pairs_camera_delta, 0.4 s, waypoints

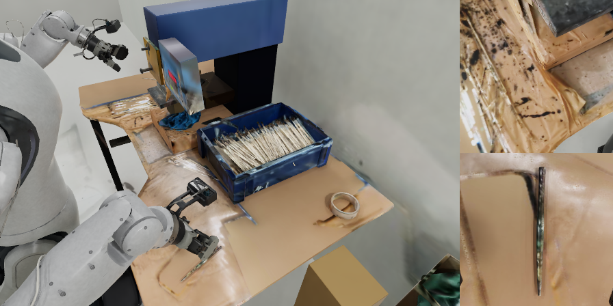R -73 206 710, 42 33 85, 71 46 -53, 93. L -414 -354 1129, 79 42 44, 8 65 -76, 121. Camera 751, 0 -75 -66

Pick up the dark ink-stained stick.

R: position x=-3 y=+8 z=+2 rotation rx=-0.5 ry=-0.6 rz=+0.9 grip=-1 | L: position x=+5 y=+15 z=-7 rotation rx=-3.4 ry=+0.5 rz=-1.4 grip=-53
